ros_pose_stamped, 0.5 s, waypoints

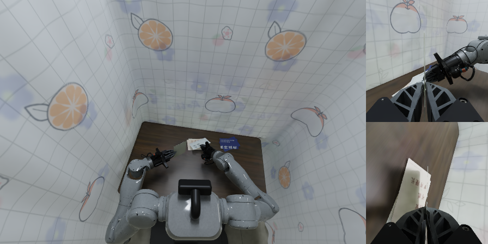R 471 -91 75, 66 52 -54, 50 23 84, 1. L 357 103 203, 51 -84 -17, -85 -53 7, 1. Camera -98 48 1220, 56 0 -83, 3 -100 1
right_pose: {position: {x: 0.4711, y: -0.0911, z: 0.0747}, orientation: {x: 0.432, y: 0.763, z: 0.444, w: 0.183}}
right_gripper: {position: 0.0013}
left_pose: {position: {x: 0.3566, y: 0.1028, z: 0.2027}, orientation: {x: 0.678, y: -0.351, z: 0.552, w: 0.335}}
left_gripper: {position: 0.0013}

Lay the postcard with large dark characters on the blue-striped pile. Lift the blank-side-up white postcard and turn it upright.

right_pose: {position: {x: 0.4798, y: -0.0863, z: 0.0643}, orientation: {x: 0.432, y: 0.764, z: 0.444, w: 0.182}}
right_gripper: {position: 0.0000}
left_pose: {position: {x: 0.3635, y: 0.1013, z: 0.2065}, orientation: {x: 0.672, y: -0.377, z: 0.550, w: 0.323}}
left_gripper: {position: 0.0000}
